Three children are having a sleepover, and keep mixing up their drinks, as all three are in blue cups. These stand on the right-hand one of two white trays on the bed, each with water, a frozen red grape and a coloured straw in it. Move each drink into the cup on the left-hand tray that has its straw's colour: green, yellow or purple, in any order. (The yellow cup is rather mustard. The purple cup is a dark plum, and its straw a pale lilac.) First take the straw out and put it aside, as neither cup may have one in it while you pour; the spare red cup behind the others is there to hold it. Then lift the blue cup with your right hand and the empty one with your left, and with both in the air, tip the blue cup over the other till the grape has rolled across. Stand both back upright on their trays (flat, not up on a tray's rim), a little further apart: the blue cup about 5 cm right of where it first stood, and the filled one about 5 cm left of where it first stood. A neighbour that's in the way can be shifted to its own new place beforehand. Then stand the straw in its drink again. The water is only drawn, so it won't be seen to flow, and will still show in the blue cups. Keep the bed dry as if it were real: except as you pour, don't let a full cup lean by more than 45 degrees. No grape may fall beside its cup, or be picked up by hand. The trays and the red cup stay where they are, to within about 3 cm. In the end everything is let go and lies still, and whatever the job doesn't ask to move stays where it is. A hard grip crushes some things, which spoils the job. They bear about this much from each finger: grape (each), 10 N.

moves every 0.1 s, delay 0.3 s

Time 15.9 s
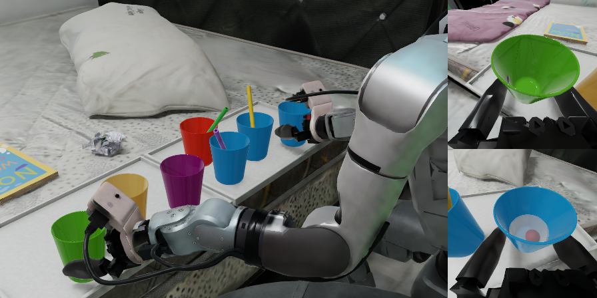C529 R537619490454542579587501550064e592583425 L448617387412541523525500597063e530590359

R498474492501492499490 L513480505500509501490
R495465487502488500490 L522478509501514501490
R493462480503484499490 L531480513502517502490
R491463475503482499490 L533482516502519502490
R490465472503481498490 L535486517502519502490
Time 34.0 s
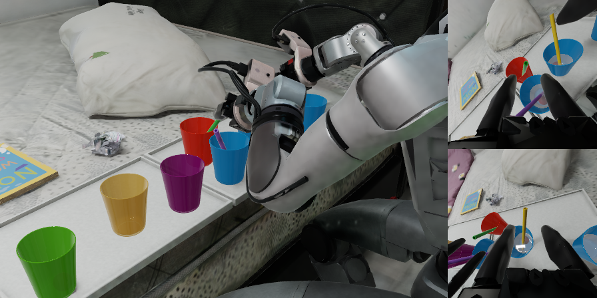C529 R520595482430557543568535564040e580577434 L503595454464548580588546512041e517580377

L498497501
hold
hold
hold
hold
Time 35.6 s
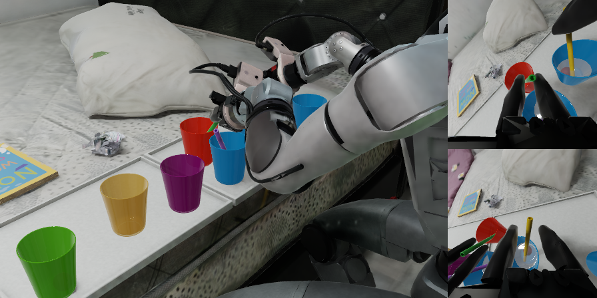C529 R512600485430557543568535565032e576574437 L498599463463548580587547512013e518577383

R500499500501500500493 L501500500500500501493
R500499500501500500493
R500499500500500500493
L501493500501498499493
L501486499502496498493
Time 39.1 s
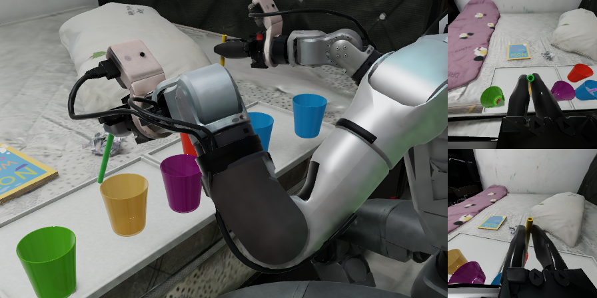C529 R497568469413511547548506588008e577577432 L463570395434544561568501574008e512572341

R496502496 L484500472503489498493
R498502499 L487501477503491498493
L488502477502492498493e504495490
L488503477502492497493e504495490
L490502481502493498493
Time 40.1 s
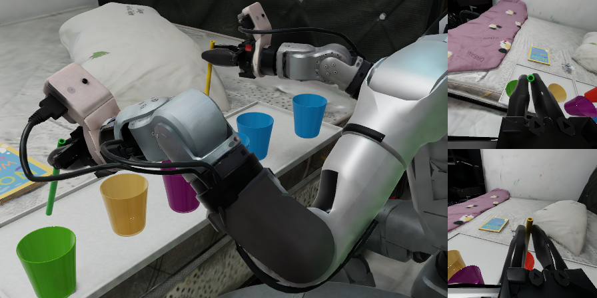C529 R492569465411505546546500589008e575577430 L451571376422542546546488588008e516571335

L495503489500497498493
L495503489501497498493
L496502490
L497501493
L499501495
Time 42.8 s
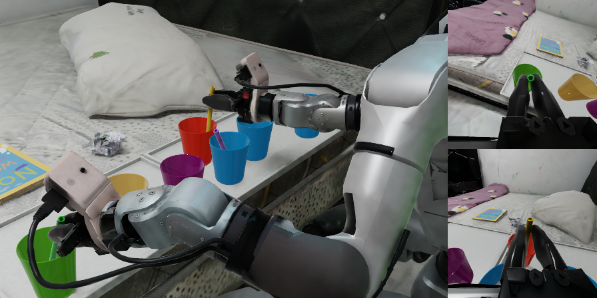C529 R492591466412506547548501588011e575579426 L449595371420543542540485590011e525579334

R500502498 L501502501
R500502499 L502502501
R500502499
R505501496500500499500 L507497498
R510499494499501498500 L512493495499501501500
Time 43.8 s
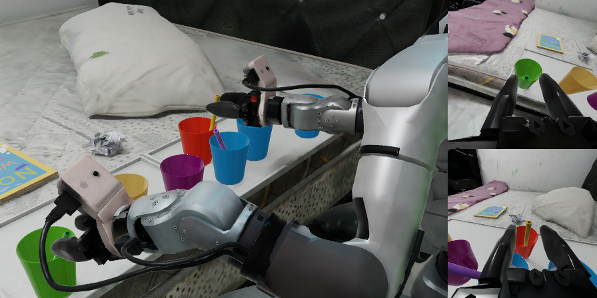C529 R498592463413510548548502587036e580581424 L454595368421545543542488590036e529579332

R530505496496504494516 L517518528497508504517
R530509498496504494523 L517514533497508503525
R529512499496504493516 L516512534498507503517
R528515501495504493512 L515510536498507503509
R526518502495504494505 L516510537498507503500
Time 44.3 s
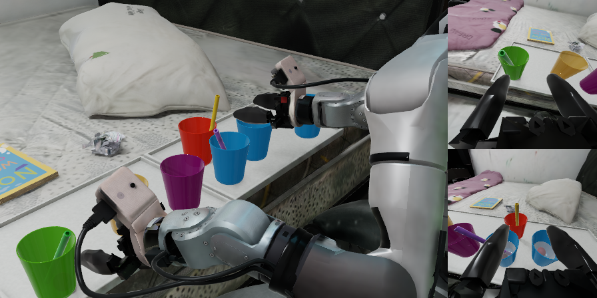C529 R512594461417520552553500585063e592585419 L462602375425543550552491585065e535581331

R524523505495504494500 L515510537498507503500
R521525507495504494500 L514510536498507503500
R513518506496503496500 L510507525498505502500
R508517506496503496500 L507507521498504501500
R505517507497503496500 L504507520499504501500
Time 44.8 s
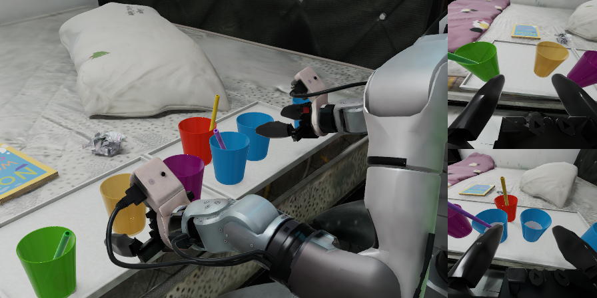C529 R523602462423531555558500581078e599585417 L468606391429542557561496579078e535585336

R504517507497503497500 L503507521499504501500
R503515506497503497500 L503507517499503501500
R502509504498502499500 L503504512
R500506504 L501503509
R499506504498501499500 L499503509501502501500
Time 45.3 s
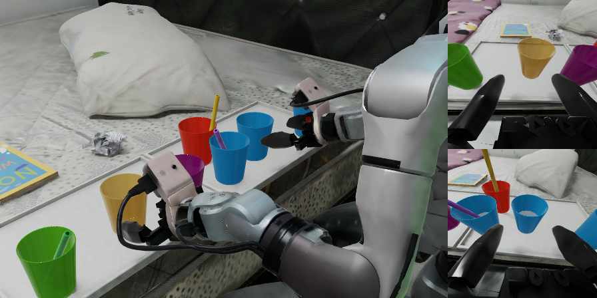C529 R526609464427538556561499579078e599585417 L470609399432542560566499575078e533586340

R498506505 L497503510
R498506505 L497503510
R499507504 L498502510
R498506504498502499500 L499503510500502500500
R499504503 L500501508
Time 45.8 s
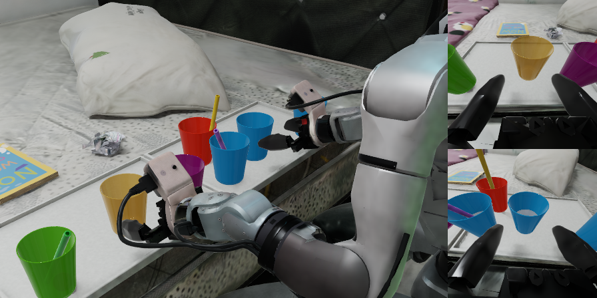C529 R525611466428540557561499579078e597585418 L470611403432541561567500574078e532587343

R501503502 L500500506
R503503501 L500499504
R503503501 L500499504
R503503501 L501498503
R503503501 L501497504
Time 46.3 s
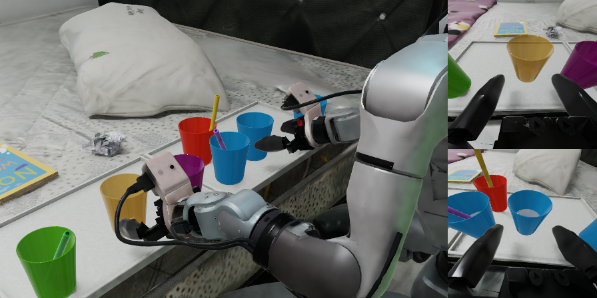C529 R523612467428541556562500579078e596585419 L469612405433542561568500574078e531587345

R502502501 L501498503
L500498502
hold
hold
hold
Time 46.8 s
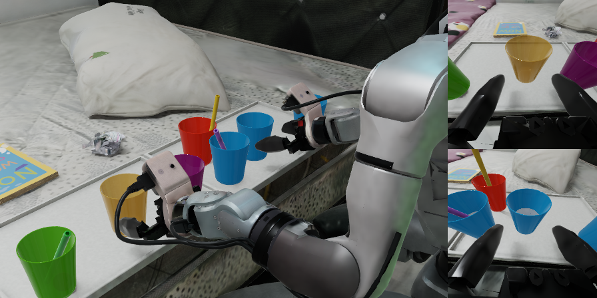C529 R524613467429541557562501578078e595585419 L469612405433542562568500573078e530587345

R497502503 L497502504
R493504505 L493504507
R485507511 L487510511
R481511515 L483515514
R481512515 L483516515
R484513513 L485516512
R489509509 L490513508
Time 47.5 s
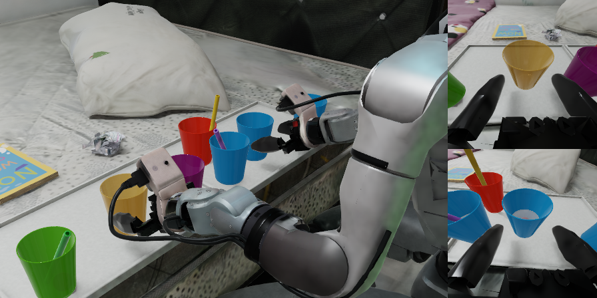C529 R521614470429541557563500578078e592584421 L466612409433540563568500573078e528587349

R492506506 L494510505
R496502503500499500470 L498506502499500500470
R497499501501499501470 L499503501500500500470
R497498500501499501482 L500501501500500500482
R498498501501500501485 L500502501500500499485
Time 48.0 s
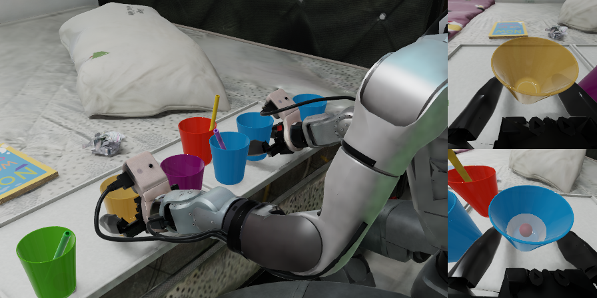C529 R515619474429542557563501578072e584582425 L460617413433541562568500573072e524587356

R498498501501500500485 L501502501500500499485
R498498500501499500485 L501502501500500499485
R497490500501498500490 L501494501500501500490
R497483500501497500490 L501487502500502500490
R495470500503493500490 L501474507501506500490
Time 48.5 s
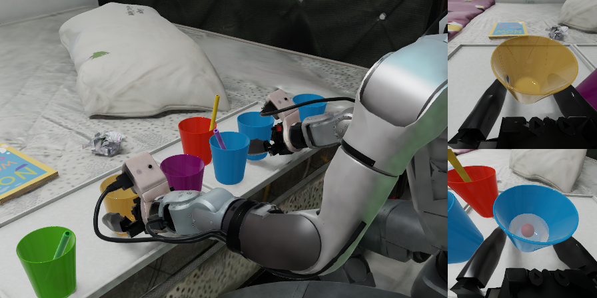C529 R515619475429542557563501578063e584582426 L460617414433541562568501573063e523587356

R491461499503490500490 L500466510501508500490
R487457497504487499490 L501463515502511500490
R485457496504486498490 L503463519503512501490
R484457495506485498490 L505466522503512501490
R484458495506484498490 L508468524502513500490
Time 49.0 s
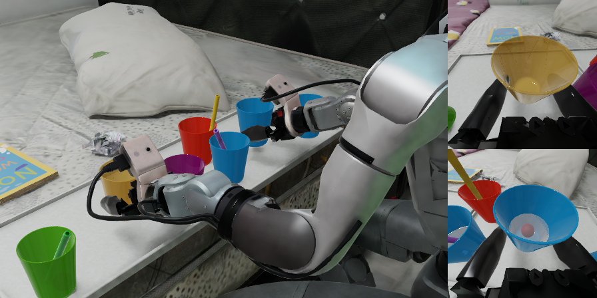C529 R514610476426542553557497582063e586581428 L460609416437541566573502568063e521585355

R484460495507484498490 L512471525502513500490
R483460494507484498490 L516474526502514500490
R481461493508484498490 L522480527503514500490
R481461493509483498490 L525483527503513501490
R480463493510483497490 L529488526503513501490
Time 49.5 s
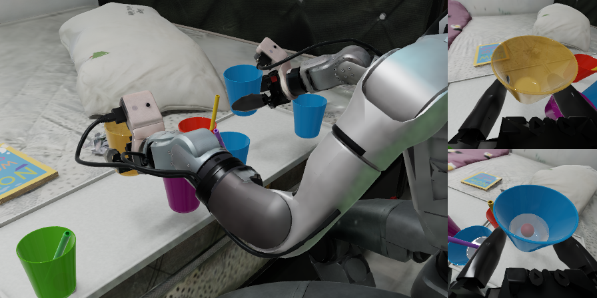C529 R508593475418542538536486592063e585576438 L463595426451538578585501553063e514580357

R480465493510483497490 L531489527503513501490
R479467493511483497490 L531491527503513501490
R480469494511484498490 L530492525503512501490
R486477498508490500490 L520494517502508501490
R487481498507492500490 L516493514502507501490
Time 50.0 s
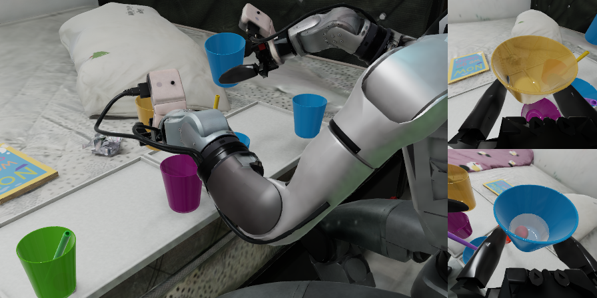C529 R499577471412542521509472595063e580566446 L474590438467535588594501535063e513579361

R487482497507492501490 L515492514502506501490
R485479497508492502490 L515492514502506501490
R488483498507493502490 L512493512502505501490
R493487501505496501490 L507495507502503500490
R494489499504497502490 L505494506502502500490
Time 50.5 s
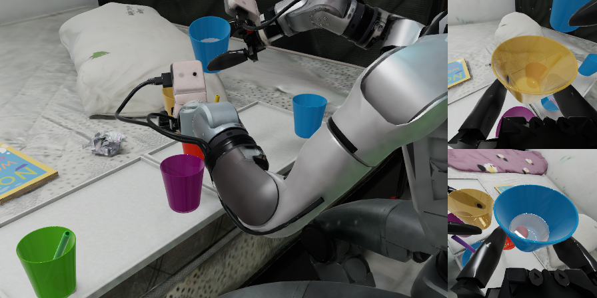C529 R492569467410543510491461592063e575558449 L484588445479534592597500522063e513580364

R494490499503498502490 L504493506
R492489499503498503490 L505493507501502501490
R492489498503498503490 L505493507
R492490498503498503490 L504493507501502501490
R493490498503498502490 L504493506
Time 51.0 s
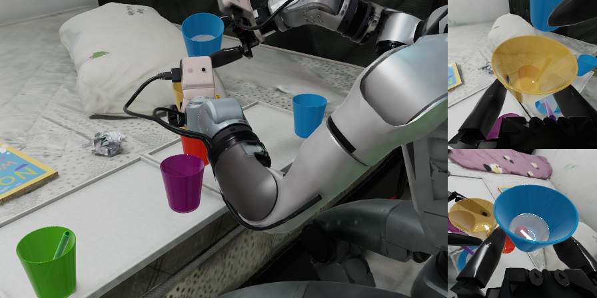C529 R489568466410544506484456589063e573556449 L488588448484533593598500517063e513579366

R494490500502499502490 L502494504
R496490502502500503490 L501496503
R498490502501501503490 L500495502
R498489502501501503490 L499495502
R498490503 L498494501
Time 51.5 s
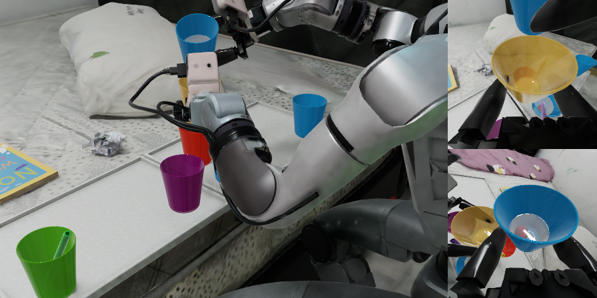C529 R487568464410544504481454587063e571555449 L490587450486533593599500515063e513579368

R498491503 L498495501
R499492503 L498496501
R499493502 L499497500
R499495501 L499497500
R500497501
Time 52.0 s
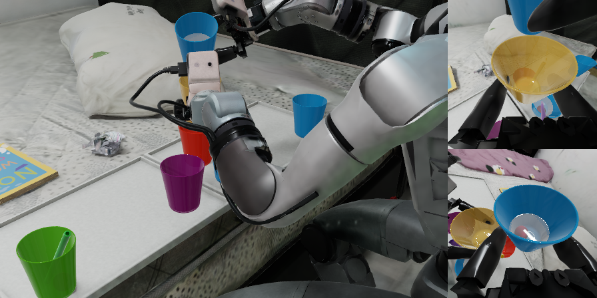C529 R487567464410543505482453587063e571555449 L490586451486533593599501515063e513579368

R500499501
hold
hold
hold
R500501501504498500490
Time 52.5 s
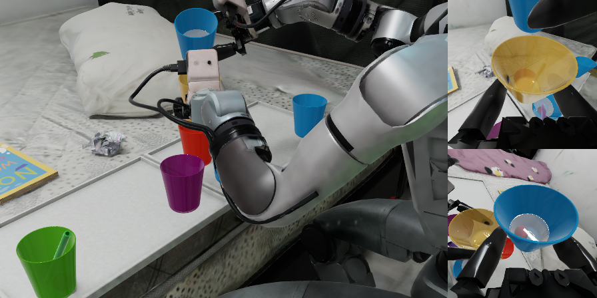C529 R486565464409542505483453587063e571554449 L490585451485532594599501515063e513579368

R499503503509496500490
R499505503515493499490
R498508502518491499490
R497506502520491499490
R496505501521491499490
R496503501521491499490
R496502501521491500490
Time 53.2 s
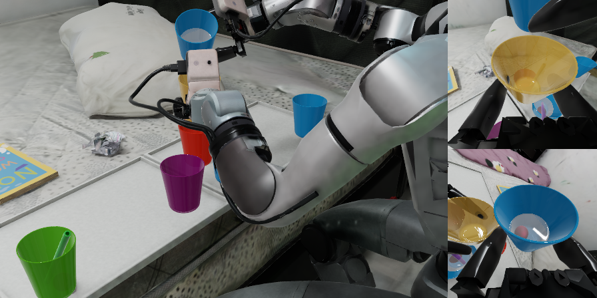C529 R486566466408540505478438575063e572554450 L490585451485532594599501515063e513579368

R497501501521491500490
R497501500521492500490
R497500499522492500490
R497499499521492499490
R497498499521492499490
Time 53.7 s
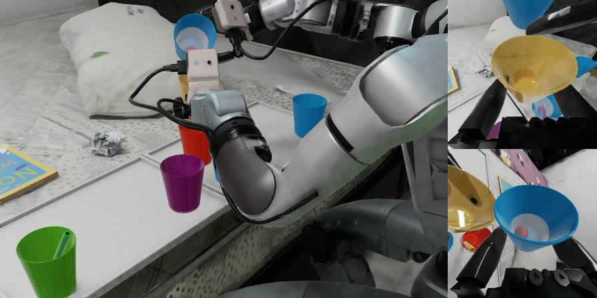C529 R484566466408538505469418549063e571552450 L490585451485532594599501515063e513579368

R497498498521493500490
R498498497521493500490
R498497497521493500490
R498496495521493500490
R498496495521493500490
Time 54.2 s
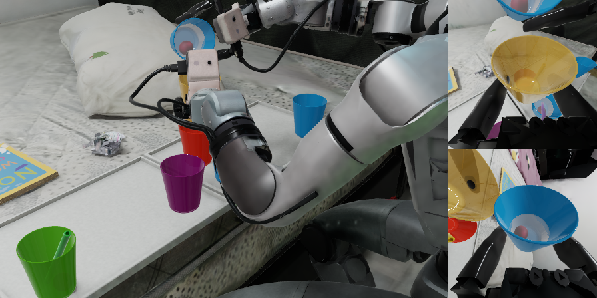C529 R482564465407536505465408516063e570549451 L490585451485532594599501515063e513579368

R498496495521494500490
R498495494521493501490
R499495494521494501490
R499496494521494500490
R499496495519495500490
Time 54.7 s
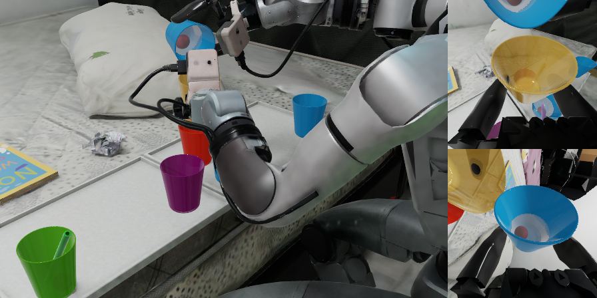C529 R481561462406534504466408481063e570547451 L490585451485532594599501515063e513579368

R499496496517496501490
R500498500510498501490
R500498502505500501490
R500498504
R500499504
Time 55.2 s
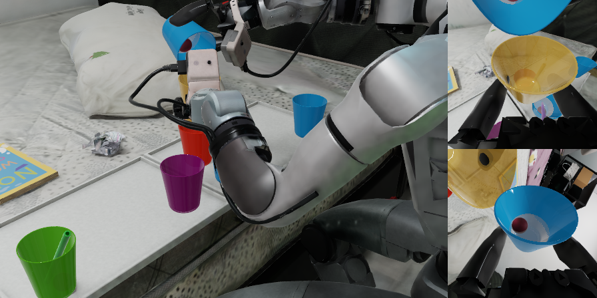C529 R481560458405532504470417452063e571544452 L490585451485532594599501515063e513579368

R500499505
R500499505
R500499504
R500499503
R500500502
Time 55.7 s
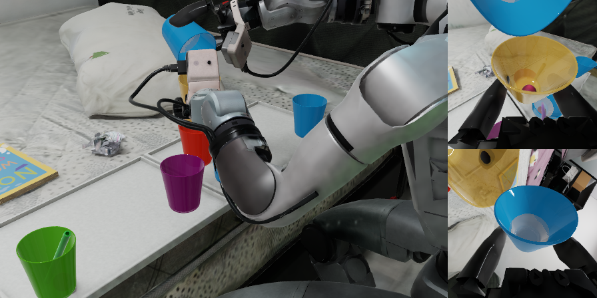C529 R481560458405532504470419450063e571544452 L490585451485532594599501515063e513579368

hold
hold
hold
hold
R500500500492502500490
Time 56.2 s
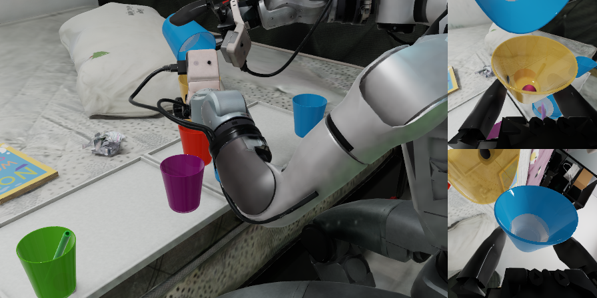C529 R481559459405532505470419450063e571545452 L490585451485532594599501515063e513579368

R500500500486504501490
R500500500474508502490
R500499499467510502490
R500498498460512503490
R499497498457513503490
R499497498455513503490
R500496498455513503490
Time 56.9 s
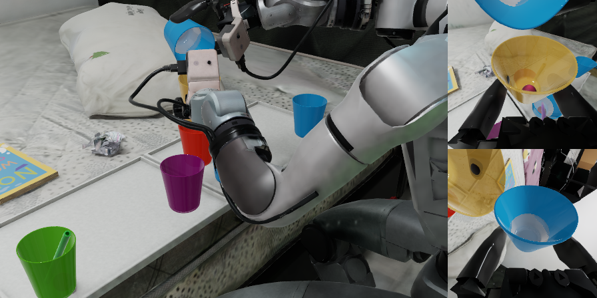C529 R481560460406532506467408480063e571547451 L490585451485532594599501515063e513579368

R500497498455513503490 L496501495500498500490
R500497497456514504490 L491501490500497500490
R500497497458513503490 L483502482500492499490
R501497497460512503490 L478504476499488498490
R500497497467508503490 L476505472499484498490
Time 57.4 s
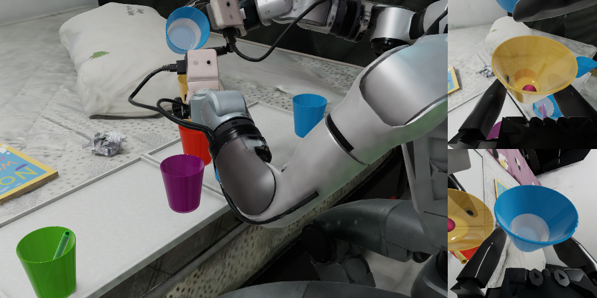C529 R481560460406533506474416548063e570553449 L489585450484532593599501516063e513579367

R500499497473507503490 L475505471498483499490
R504499500484505502490 L474506471498482499490
R509501503491504501490 L473507471498482498490
R515505508494506501490 L474509471498482498490
R519509510493508502490 L475511471499482498490
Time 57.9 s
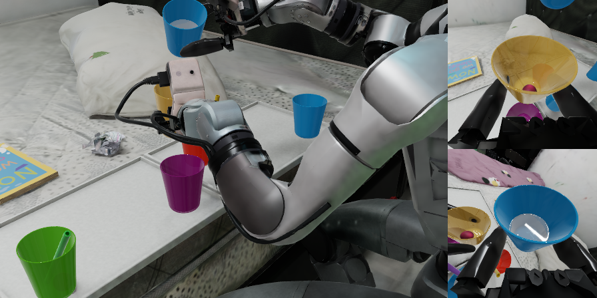C529 R481560460406533506489451587063e568556446 L479586439465533588593501536063e515581362

R520514511492510502490 L477514470499482498490
R520513510493510502490 L477515470498482498490
R518515510493511502490 L477516471498482499490
R518517508493510502490 L478519471498482498490
R517518508494511503490 L479524470498481498490
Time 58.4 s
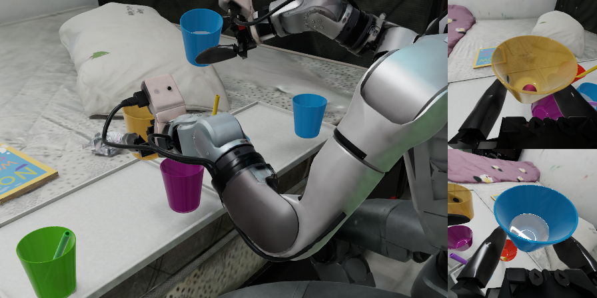C529 R489567467408535516502463593063e572562446 L468590427443535574580500560063e518583358

R517518508494511503490 L480525470498481498490
R516518506494511503490 L482527471498481499490
R517519507495511503490 L482528471497482499490
R516520506495510503490 L485531473497482498490
R516521506496510503490 L486533475497483498490
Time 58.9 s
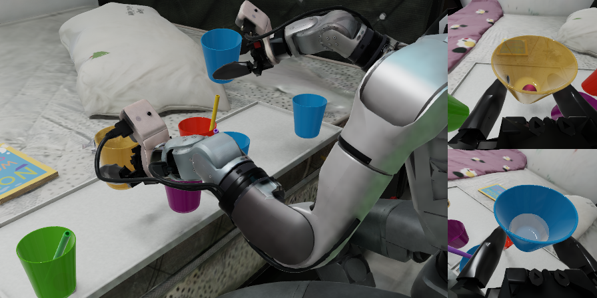C529 R499577473412537530521475594063e578570442 L458598415426538556560499580063e521586358

R515519504497510504490 L490533480497486498490
R515520503497510504490 L492530484497488499490
R514520503497511504490 L496524491498492500490
R514520504497511504490 L498521495498495500490
R515523504497511503490 L500515497498497501490
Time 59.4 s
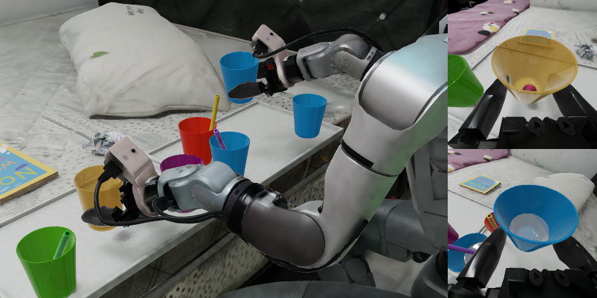C529 R508590477419541542540484590063e583576436 L452610406416541535538499593063e525588360

R515524503498510503490 L501511499
R513524502498510503490 L502506500
R512524502498510503490 L502504501
R511525501498510503490 L503503502499501500516
R511527501498509503490 L503503502499501500516
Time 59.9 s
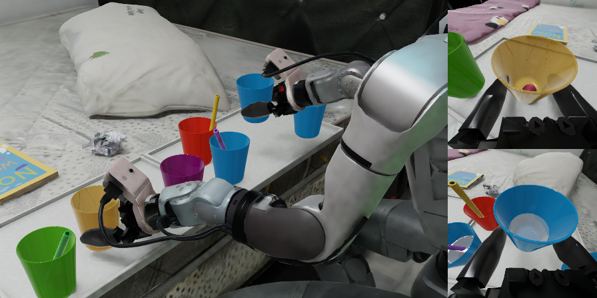C529 R516602480428542554557492582063e586581430 L451617403413541528530499595063e525588363

R507524499499507503490 L503502502499502500511
R504520498500505503490 L503503502
R499515496501502503490 L509500500498503500500
R498512496501501502490 L515497496498503500500
R496506495 L525491494499505500500
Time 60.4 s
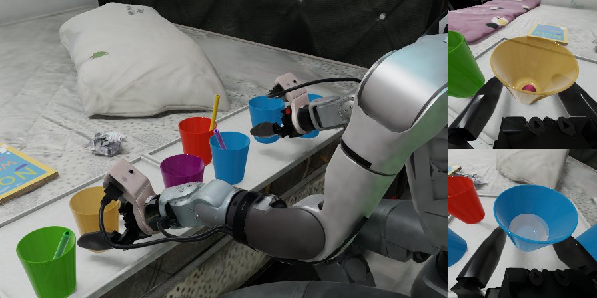C529 R522614482437544563570498572063e586583425 L451617403413541528530499595078e526588363

R495503495 L531486493499507500500
R494500494502498501490 L536483495500510500487
R495500493 L536482498500512501487
R496500493501497500516 L537483502500514501477
R495500493501497500516 L538482506500516501483
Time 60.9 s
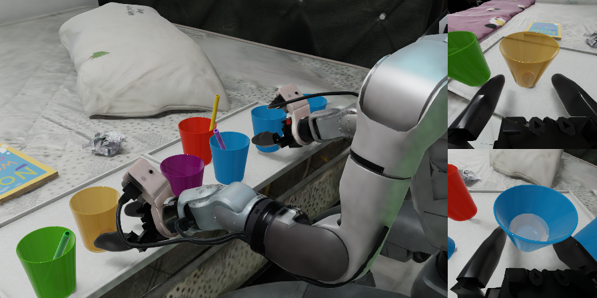C529 R523619483439543566573499568063e584582425 L460615400415541532536503593075e532590356

R495500493501497500512 L537482512500517500483e513498483
R496500493501497501500 L535481516499517500490e508498489
R497498493 L531481520499516501495
R499497493 L529482521497515501500
R502495492 L527484524498515501500
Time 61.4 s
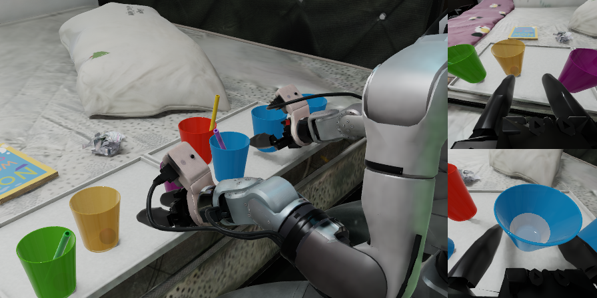C529 R523619483439543566573499568078e584582424 L475606402423539550555504583044e538589345

R505495490 L526484526498515500500
R507492489 L525485527498515500500
R508490488 L524486528498515499500
R505492491e509503492 L517494517498509499500e491500509
R505493491501500501500 L516495518498509499500
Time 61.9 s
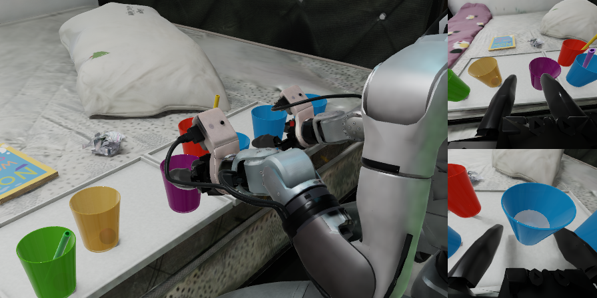C529 R525618480438542566572499569078e587584422 L485597413434537565573508568041e535589346

R507493489 L517493523498511499500
R506495491e510502494 L513494518498509499500e489498513
R506493492501499502500 L514498519497510499500
R508494491501499503500 L515496525498512499500
R511494492501500504500 L514495534498515500500
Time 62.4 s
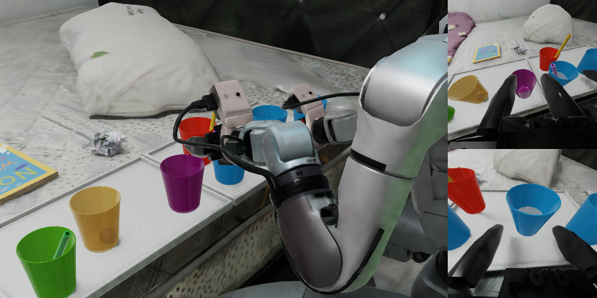C529 R528615476438542566573498569078e592585418 L492590424445537575583510556041e529589353

R510492496503500505500 L514500535497515499500
R511493499504500507500 L512504536497515500500
R511495499505499507500 L510505535498514500500
R507496500504499506500 L506506524498509499500
R507498498503500504500 L502506520498507500500
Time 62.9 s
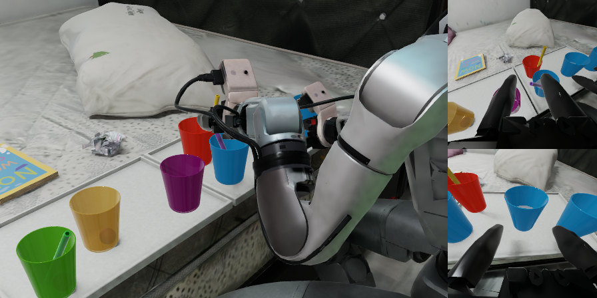C529 R533613474437537568573499568078e597585415 L497586437460536584591513538041e522586361

R508498497502500503500 L501506519499506500500
R508499497502500503500 L500504520500506500500
R506498497502500503500 L499504516500504500500
R504499498 L499502510
R504501497 L499502508500502499500
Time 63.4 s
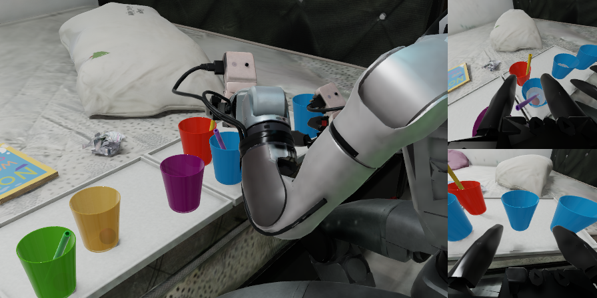C529 R537612474434529570573500569078e601585413 L500587448472538588596515524041e517583368

R503501497 L498502508
R503501497 L498501509501502500500
R502500497500500501500 L498502509
R503501497 L498501509501502500500
R503501497 L497501509
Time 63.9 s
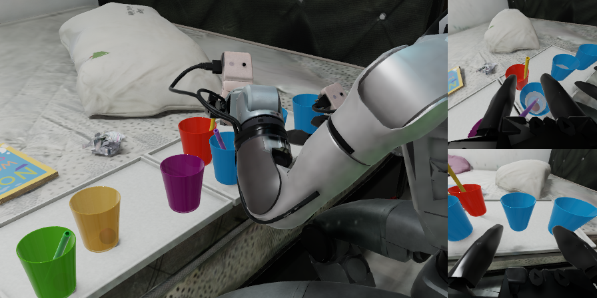C529 R538611474434526571573500568078e602585412 L499589453476538589597515519041e516581371

R502502497 L498500506
R501501498 L499499503
R501501498 L499498502
R501501498 L499497502
L499497501
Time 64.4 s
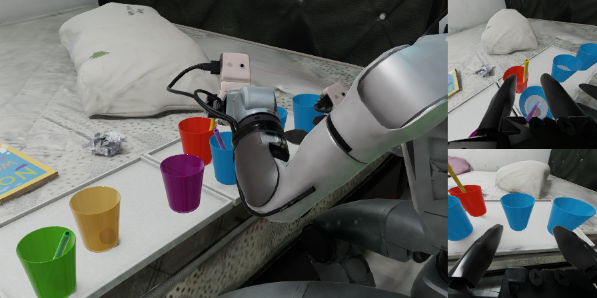C529 R539610474434525571573501568078e602585411 L499590456478538590597515517041e516580373

L499497501
L499497501
L499498501
hold
hold
